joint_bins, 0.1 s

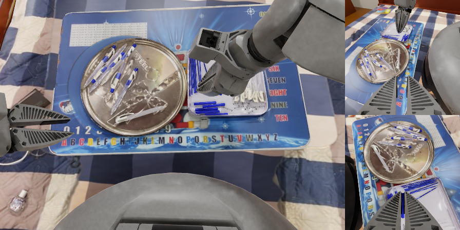R joints 9 -35 -76 -85 20 -51 48, 548 -51 66, 9 33 -94, 97 -23 1, 5. L joints 64 66 -1 -108 -21 23 -62, 424 241 132, 22 -61 -77, -94 -34 0, 25. Camera 268 0 729, 30 3 -95, 3 -100 -2

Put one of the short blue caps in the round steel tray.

128 129 128 128 128 127 127 0 128 128 128 128 128 128 128 56
